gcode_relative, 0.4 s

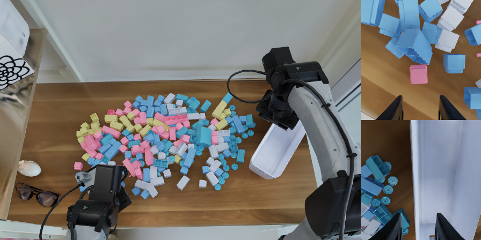R 348 -239 156, 5 -18 -98, -64 -76 11, 31. L 184 233 60, 28 16 -95, 51 -86 1, 33. Camera 58 39 865, 40 -2 -92, -7 -100 -1

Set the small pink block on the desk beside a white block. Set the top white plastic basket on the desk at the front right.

T1 G91 G1 X-0.3 Y-0.1 Z0.1 A0.0 B0.0 C0.0 S30.2
T2 G91 G1 X0.0 Y0.0 Z0.2 A0.0 B0.0 C0.0 S33.3
